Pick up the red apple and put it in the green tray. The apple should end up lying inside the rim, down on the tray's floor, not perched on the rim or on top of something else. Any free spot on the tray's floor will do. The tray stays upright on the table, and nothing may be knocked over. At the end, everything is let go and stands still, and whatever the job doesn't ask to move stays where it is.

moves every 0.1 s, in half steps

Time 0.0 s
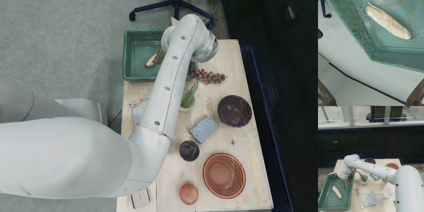C571 R508643373468573560459546421163e483571254

R504500476496494496495
R509500454490490490495
R515498434490492490492
R515498426490492490494
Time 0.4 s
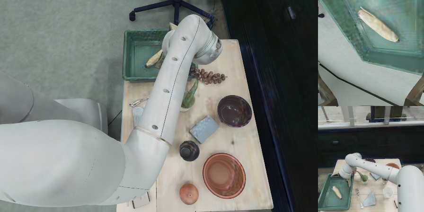C571 R509643366468577555466545417157e482569252

R515500424490494492500
R515498426492494492494
R515500424492494492494
R517500420492494492500
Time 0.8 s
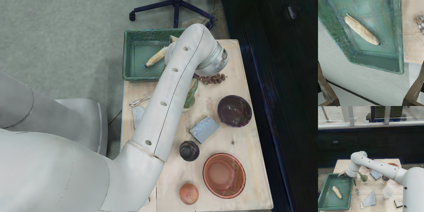C571 R512643350469582548475541412149e477565245

R513500446494496494500
R511500446494498496495
R511500434494494494495
R515500422492494492500
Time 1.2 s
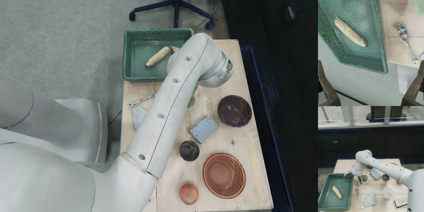C571 R514643338471585543480539410145e473563240

R511498446494496494500
R511498446494496494494
R513500432492494494494
R515500420492494494500
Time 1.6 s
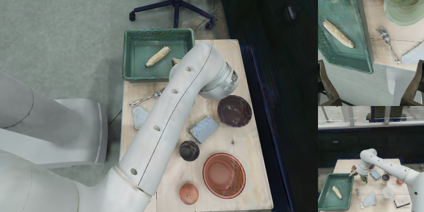C571 R516643326473588538487535407139e469560236

R511498446494498494500
R511498446494498494494e480474488
R511498434494494494494e478470488
R515498422492494492500
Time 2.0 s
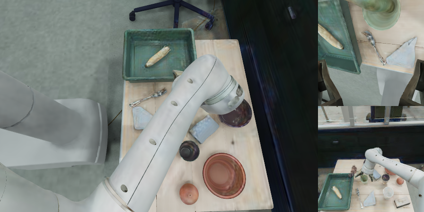C571 R518643314475591533492532406134e466556233

R511498446494496494500
R509498446494498496494
R511500434492494494494
R515498420490494492500e476470488
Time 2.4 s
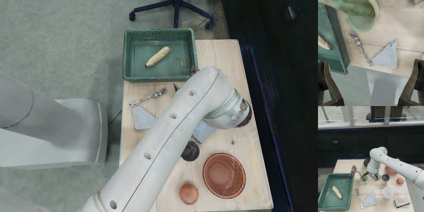C571 R520643302478593528498528404129e462553230

R511498446494498494500e482472496
R511496448494498494494
R511498436494494494494
R513498420492494494500
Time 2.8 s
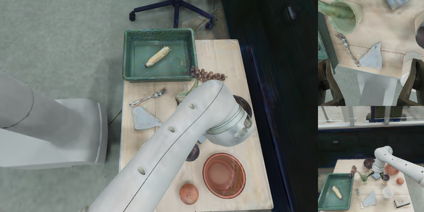C571 R522643292480595524502525403124e459550228

R509498444494496496500
R509498446494498494495e484476496
R511498434492494492495e480472496
R513496422490494492500
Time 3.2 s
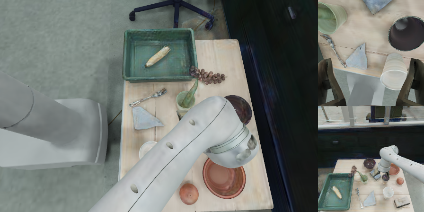C571 R524642280484597519507521402119e455546227

R509498450494496496500
R509498446496498496500
R511498434494494494500
R511498418492494492500e480480492
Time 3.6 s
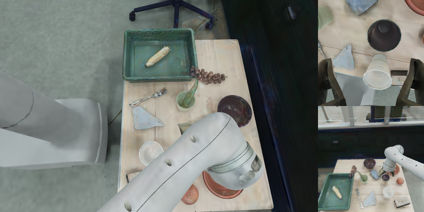C571 R526643266487598514514516402119e452545224

R507496444494498494500e486478500
R509496446494498496500
R511498438494492494500
R513498424492494492500
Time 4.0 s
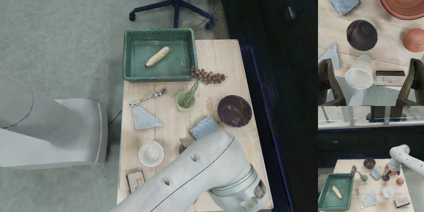C571 R528642255491599509519511402119e449543223

R507498446494498496500
R509500446494496494500
R511502434492492492500
R509502424492496492500
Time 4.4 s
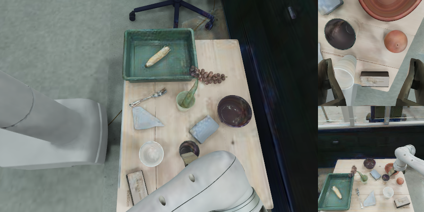C571 R530642243496600504524505403119e447542221

R509514430492496492500
R509528430492494492500e494504490
R505528450494496496500
R501532464
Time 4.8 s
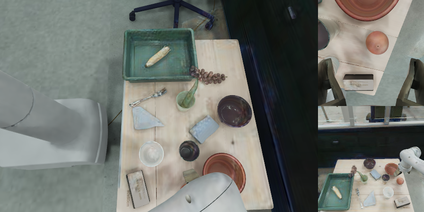C571 R532647231500600500528500404119e445543219

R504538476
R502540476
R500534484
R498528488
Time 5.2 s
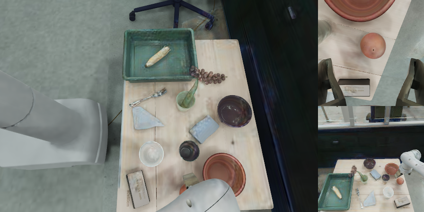C571 R533653229500600500528500404119e447547218

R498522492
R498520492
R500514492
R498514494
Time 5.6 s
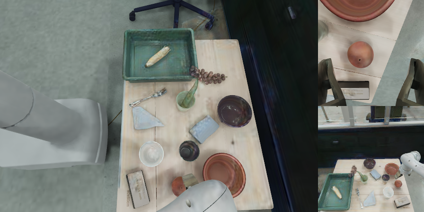C571 R533656228500600500528500404119e448549217

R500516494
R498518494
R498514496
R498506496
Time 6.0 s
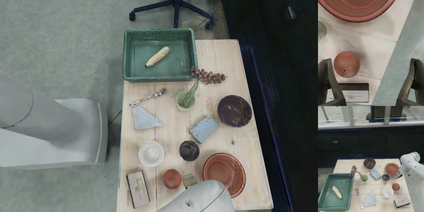C571 R533659228500600500528500404119e448550217

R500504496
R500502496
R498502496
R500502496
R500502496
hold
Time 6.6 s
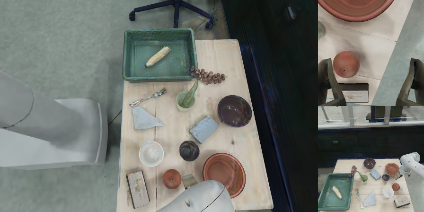C571 R533659227500600500528500404119e448550217

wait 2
R492500500500516500500
R482498500500532500500
R480496500500536500500
R482494502500536500500
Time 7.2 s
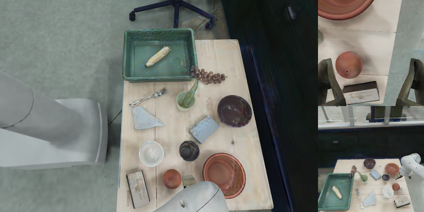C571 R529660227499600499504499400119e446549216

R482494508502536500500
R482494508502536498500
R482494508500536498500
R482494508500534500500
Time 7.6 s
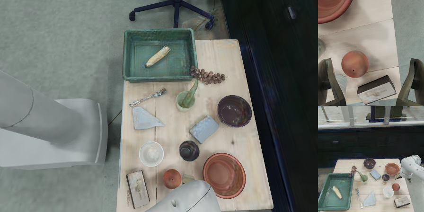C571 R525660228499600499476499403119e444547215

R484494510500534500500
R486496512500536500500
R486496514502536498500
R486494516502536498500
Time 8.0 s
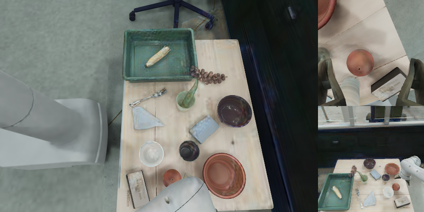C571 R523660229500600500453499412119e442545215

R486494514500536500500
R488494518500536500500
R490496520500534500500
R492496520500534500500
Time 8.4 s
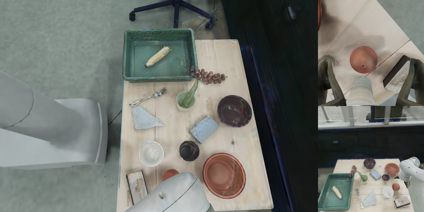C571 R519660232499600499430499429119e441544215

R494496522502536498500
R496496526502534498500
R496500526500534500500
R496504524500536500500
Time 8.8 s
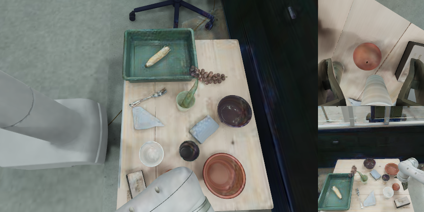C571 R518660235499600500411499455119e441543216

R498510526500534500500
R500516526500534500500
R502526522502534500500
R500536518502534500500
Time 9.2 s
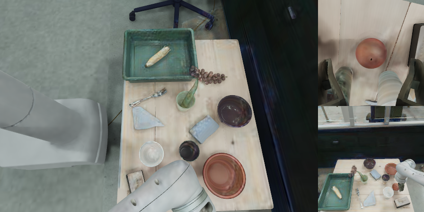C571 R518664239500600500402500482119e443544217

R498546510500518500500
R498548506
R498532504
R500528504
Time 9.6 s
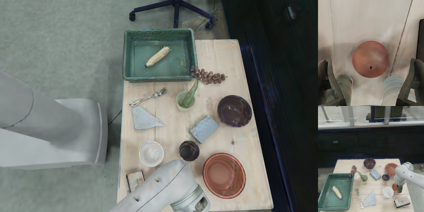C571 R517672240500600500401500486119e446548216

R502528504
R500530504
R500520504
R500516504
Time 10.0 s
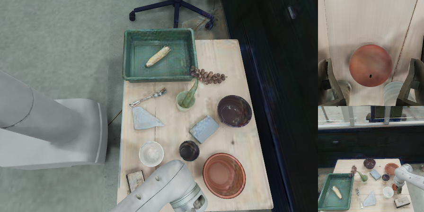C571 R517677240500600500401500486119e447551216

R502516504
R502516504
R502514504
R502514504
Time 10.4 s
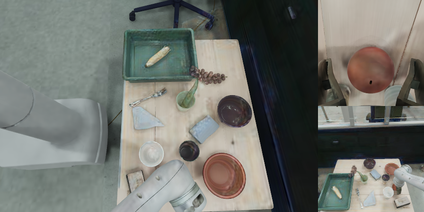C571 R517680240500600500401500486119e448552216

R502512504
R502506504500500500460
R502502502500500500460
R502500502500500500460
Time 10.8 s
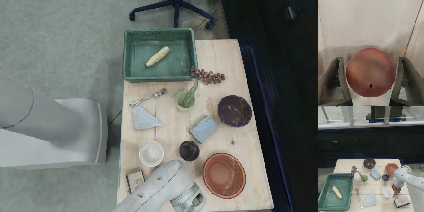C571 R517681240500600500401500486083e449553216

R502500504500500500460
R502500504500500500460
R502500504500498500460
R500500502500500500460
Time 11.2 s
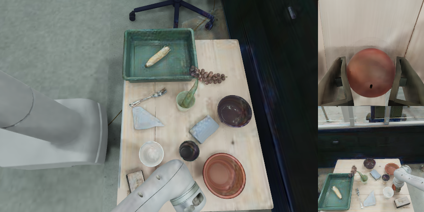C571 R517681240500600500401500486078e449553216

hold
hold
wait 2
R500476500
R500452500
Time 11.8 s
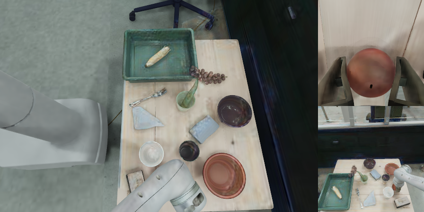C571 R517679240499600500401499486078e448551216

R502420500
R500404498
R502398498
R502398498
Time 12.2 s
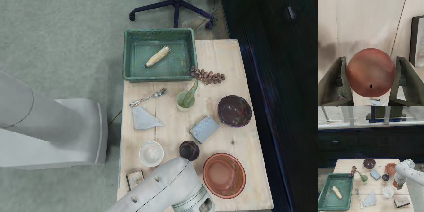C571 R517661241499600500401499486078e442542218

R504410498
R504424498
R500458498
R500482498
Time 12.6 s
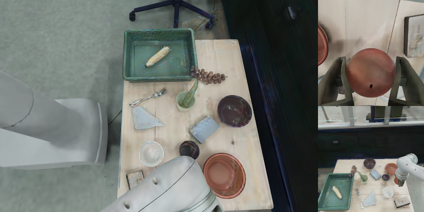C571 R518650240500600500401500486078e438536219

R498496498
R498496500
R498496500
R498496500
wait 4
R500498526500498500490
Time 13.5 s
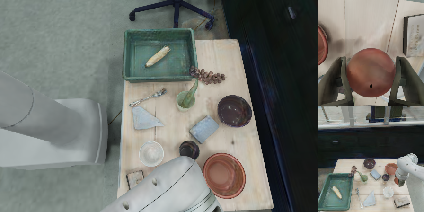C571 R517649241500600500401500487078e438536219

R499494554500496500490
R501494574500494500490
R503494578500494500490
R503494578500494500490
